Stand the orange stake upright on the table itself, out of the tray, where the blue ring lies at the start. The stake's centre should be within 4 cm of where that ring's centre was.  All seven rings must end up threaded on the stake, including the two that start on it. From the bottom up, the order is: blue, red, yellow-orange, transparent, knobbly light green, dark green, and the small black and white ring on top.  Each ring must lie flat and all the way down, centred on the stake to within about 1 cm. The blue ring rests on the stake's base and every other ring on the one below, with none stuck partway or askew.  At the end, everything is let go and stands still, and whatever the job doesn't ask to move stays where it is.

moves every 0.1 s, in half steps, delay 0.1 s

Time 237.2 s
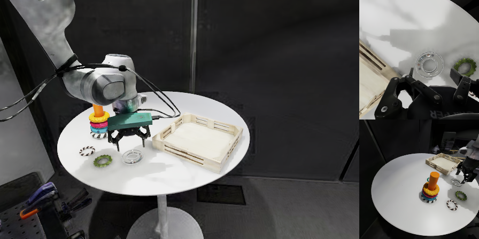C528 R455619403500600499403500474088e412467340

hold
hold
hold
hold
hold
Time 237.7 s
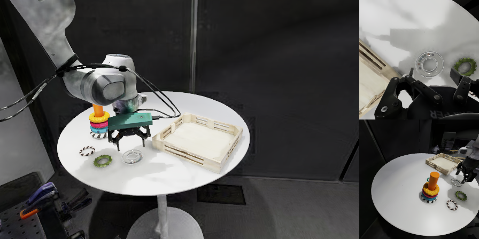C528 R455619403500600499403500474088e412468340

R500508500
R500516500
R500530500
R501538498
R503540499
R503530499
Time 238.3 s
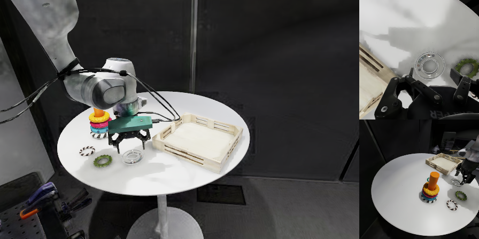C528 R454622403500600500403500474088e413469341

R504524499
R504520499
R504518499
R504516499
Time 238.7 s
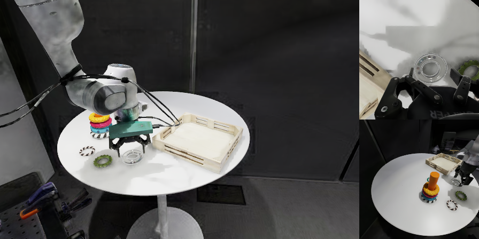C528 R454627403499600500403499475088e416472343

R504516499
R505516497
R505514497
R505510497
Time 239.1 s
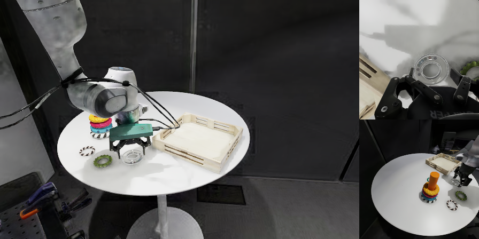C528 R454629403499600500403499475088e417473345

R505506497
R506502496
R506500496
R506500496
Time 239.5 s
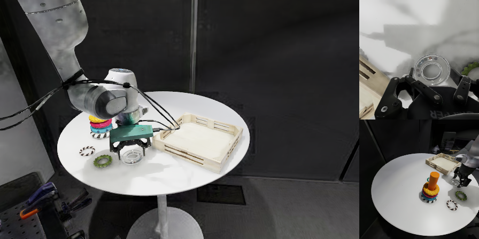C528 R454630404499600500403499474088e417474345

R506500496
R506500496
R506500496
R506500496
R504500495
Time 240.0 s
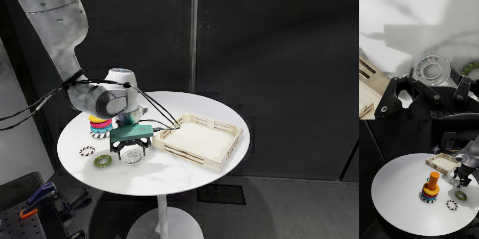C528 R454630404499600500404499474088e418474345

hold
hold
hold
hold
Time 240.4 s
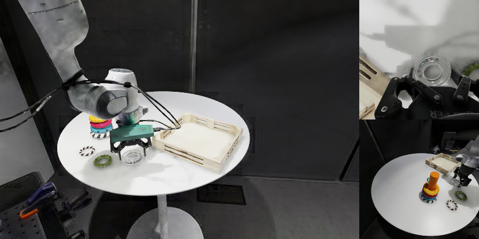C528 R455630403500600500403500474088e418474345

R498500499500500500460
R498500499500500500460
R498500499500500500460
R499494497500500500460
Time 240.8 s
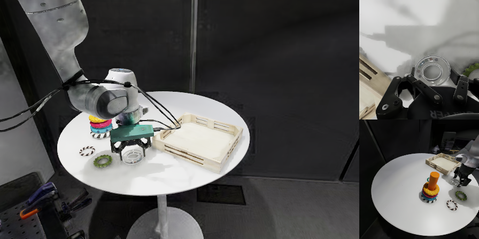C528 R455630403500600500403500474083e418474345

R499494497500500500460
R499494497500500500460
R499494497
R499494497
R499494497
R499494497
R498464499
R496434499
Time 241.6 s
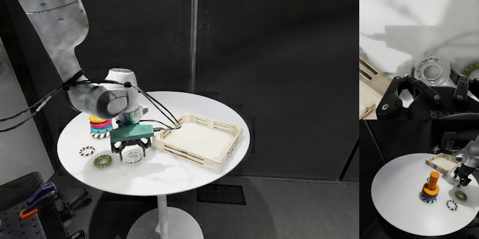C528 R455630403500600500403500474082e418474345

R482404511
R465384516
R443372532
R424368544
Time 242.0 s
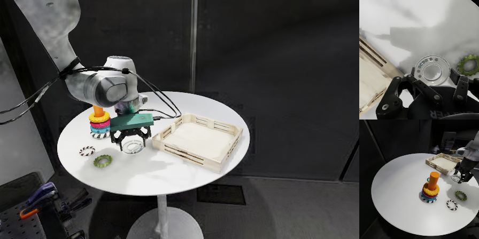C528 R455619407501600501403501474082e413468340

R415370554
R408374560
R408378568
R405384576496502505490
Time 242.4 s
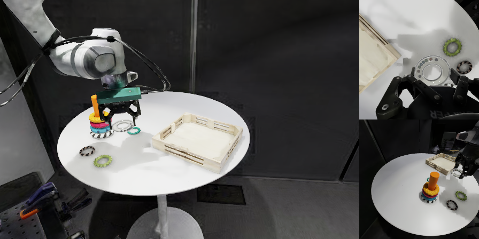C528 R445600416502600501404503473082e403461333

R401390581496502505490
R399398586497502508490
R405416582497502508490
R412434574497502508490
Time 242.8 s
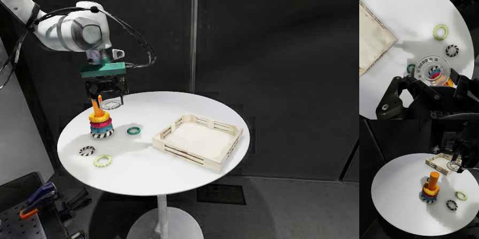C528 R432584428504600501404504474082e396458330

R418446568497502508490
R437464550497500509490
R438470553495500509490
R437478555495500509490
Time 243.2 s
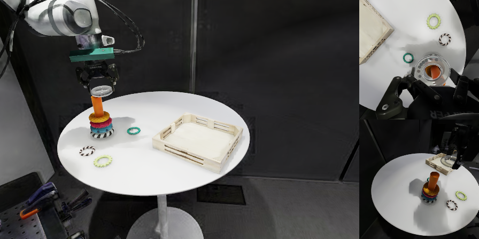C528 R424575436504600501403504474082e394458331

R436482559496500507490
R437486555496500507490
R449492544496500507490
R464508532496498507490
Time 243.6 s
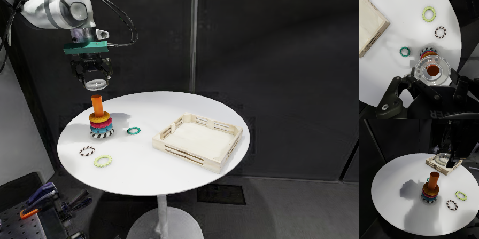C528 R416571444502600501403503475082e393459333

R473520525494498504490
R477530518494498504490
R477530518494498504490
R477528518
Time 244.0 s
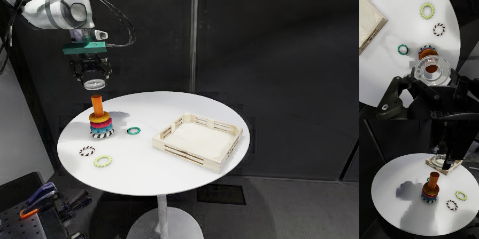C528 R414572446502600501403502475082e394460336

R479526518
R478524520
R478522520
R480518521
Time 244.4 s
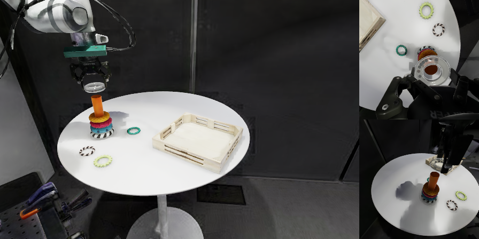C528 R413575446501600499403501475082e395461338

R481514519
R483510520
R484508518
R484508518
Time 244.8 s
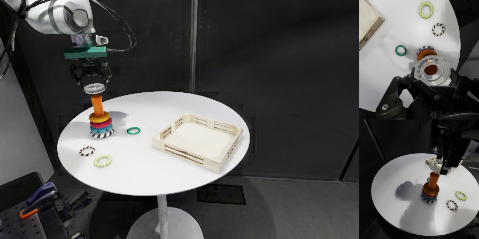C528 R413576446501600498403501475082e395462338

R484508518
R484508518
R484508518
R484508516
R490506511
R496504507
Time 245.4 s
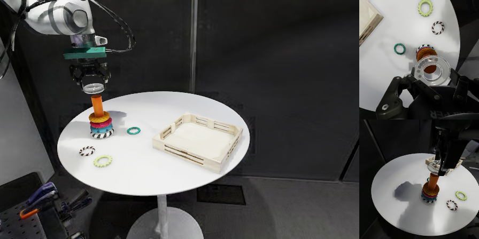C528 R411577448500600499403500474082e395462340

hold
hold
hold
R501496496
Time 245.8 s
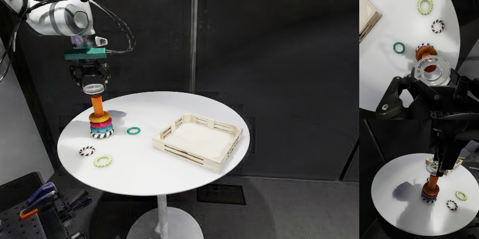C528 R411577449500600499403500474082e396463341

R501498496
R501498496
R501498496
R501498496
R501498496
R499498496
R501512496
R503524497
R503536497
R503544497
R504548495
R504548495
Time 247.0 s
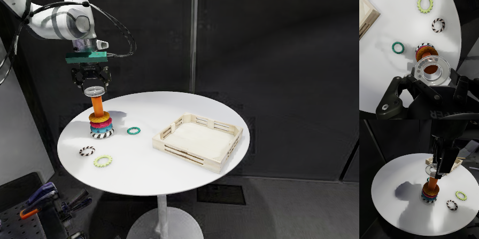C528 R411581449499600499403499474082e397464342

R504546495
R504544495
R502544494
R502544494
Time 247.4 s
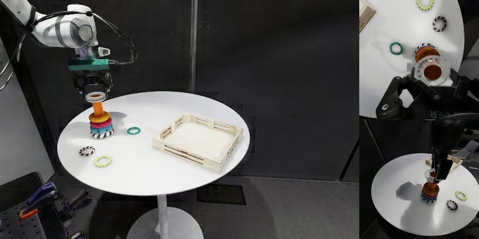C528 R411588449498600499403498474082e399466345

R502540494
R504534495
R504526495
R504524495
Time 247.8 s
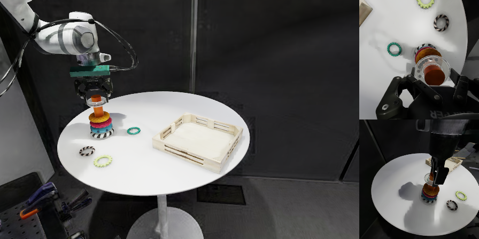C528 R411593449498600499403498474082e400468347

R502522494
R502524494
R502524494
R502518494
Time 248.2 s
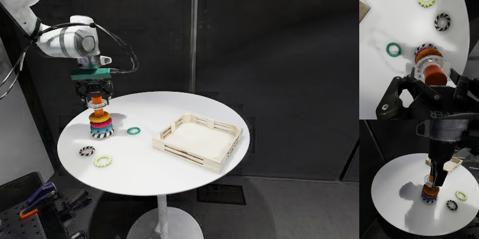C528 R411595450498600499403498474082e400469348

R502512494
R503508492
R503504492
R502504494
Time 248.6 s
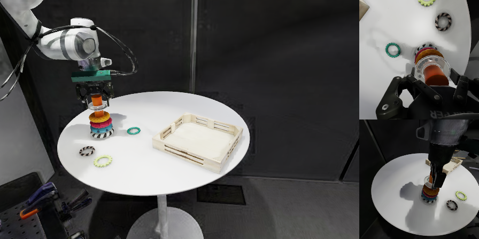C528 R411597449499600499403498474082e401470349

R502502494
R502502494
R502502494
R502502494
R502502494
R502500494
R501500496
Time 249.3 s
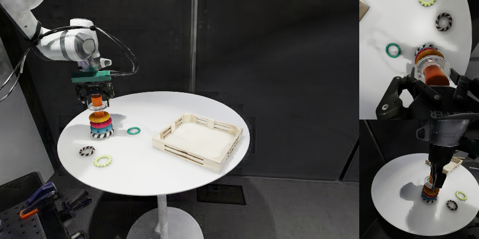C528 R411598449499600499403499474082e401470349

R501498496
R501498496
R501496496
R501496496501500498514
R499496496501500498506
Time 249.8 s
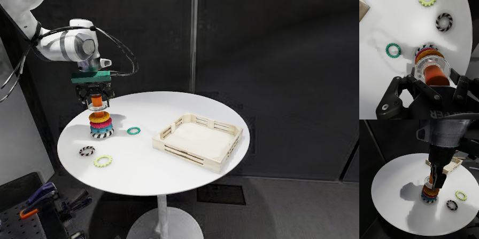C528 R411598449500600499403499474082e401470349

R499496496500500500506
R499496496
R501462496
R501428496
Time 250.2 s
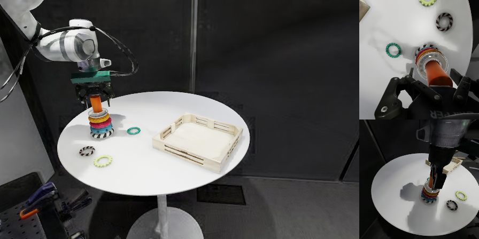C528 R411598449500600499403500474088e400469349

R506402477
R509390454
R512428428
R515476406494498504500
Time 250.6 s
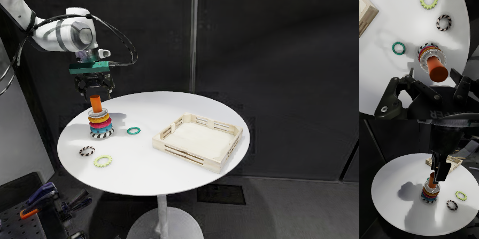C528 R413587449502600502403502475088e398466344

R515518391494498504500
R508526414496498505500
R508530420500498506500
R512528422500496506500
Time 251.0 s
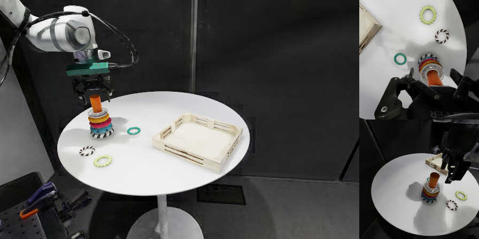C528 R416589437502600499403502476088e396462338

R516532415501496504500
R513520430
R513520429
R515522425
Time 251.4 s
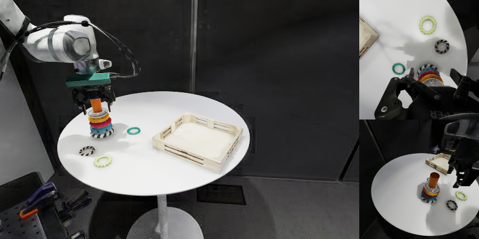C528 R419595427502600498403501475088e396460335

R520528416
R516518434
R517520432
R518524428
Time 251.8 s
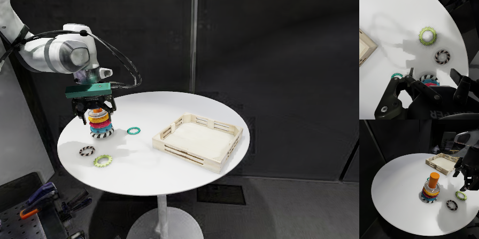C528 R422601417501600498403501475088e396459332

R521530418
R518520434
R517528438
R515532444
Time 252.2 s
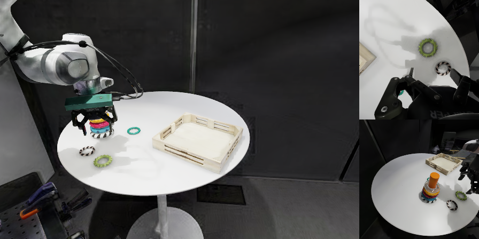C528 R424606409501600498403501475088e397459331

R514536446
R515538450
R513528468
R510528482
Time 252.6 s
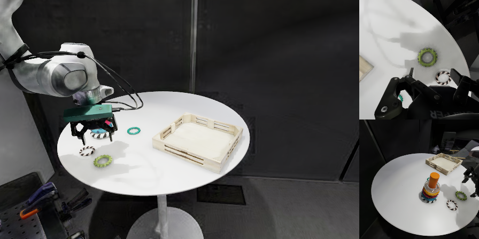C528 R426612400501600499403500476088e398459331

R509528492
R509530499
R507528498
R506526500
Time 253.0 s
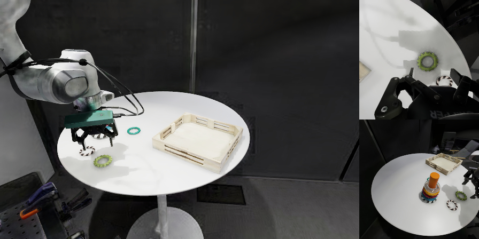C528 R426615398501600499403500474088e401460332

R506524502
R505522504
R504522506
R504516506
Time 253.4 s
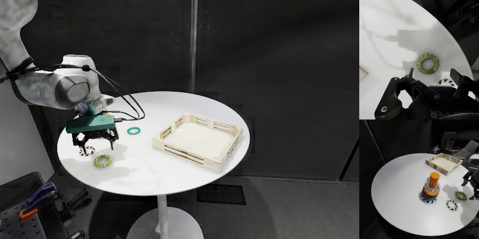C528 R427619397500600499403500474088e403462335

R504512508
R506506508
R505502510
R505500510
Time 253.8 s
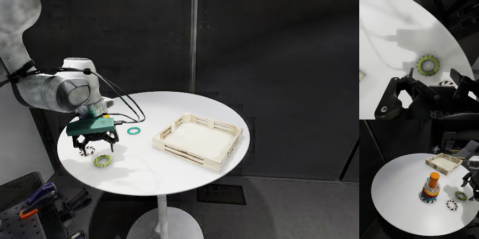C528 R427620397500600499403500474088e404462336

R505500510
R505500510
R505500510
R504502508
R503502505
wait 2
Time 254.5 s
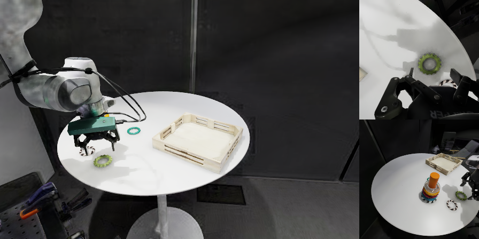C528 R427620398500600500403500474088e404463336

hold
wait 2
R499516496
R499528496
R501536498
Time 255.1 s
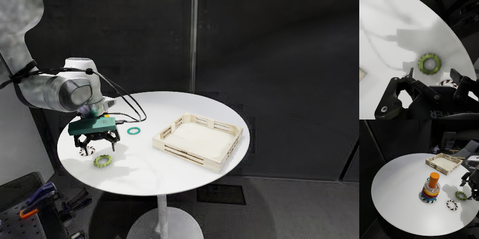C528 R427621399500600500403500474088e405463336

R499532502
R500528506
R500524506
R500522506
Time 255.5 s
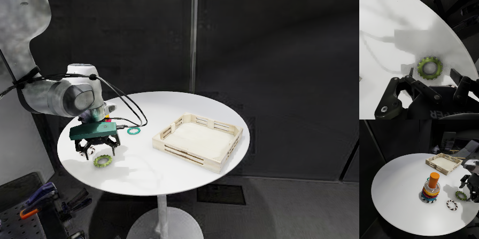C528 R427625397500600498403499474088e407465340

R500518506
R500518506
R500518506
R500514506
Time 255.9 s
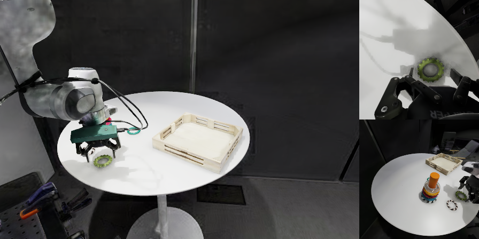C528 R427628397500600498403499474088e408467342

R500512506
R500506506
R500504506
R500502506
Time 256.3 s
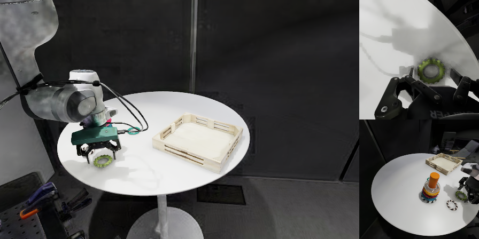C528 R427630398500600498403499474088e409468343

R501500504
R501500504
R501500504
R501500504
R501500504
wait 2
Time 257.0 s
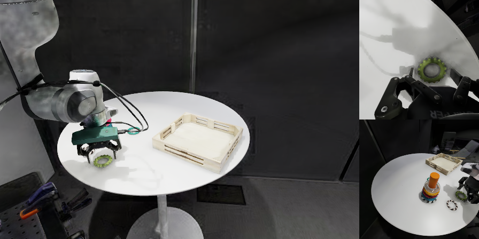C528 R427630398500600499403500474088e409469343

hold
hold
hold
hold
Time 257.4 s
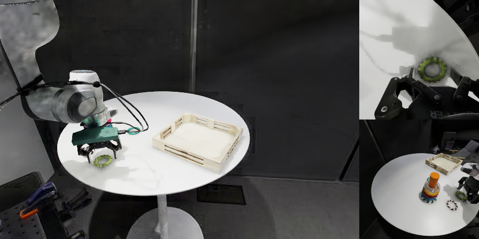C528 R427630399500600499403500474088e409469344

R499500497500500500460
R499500497500500500460
R499500497500500500460
R499498497500500500460
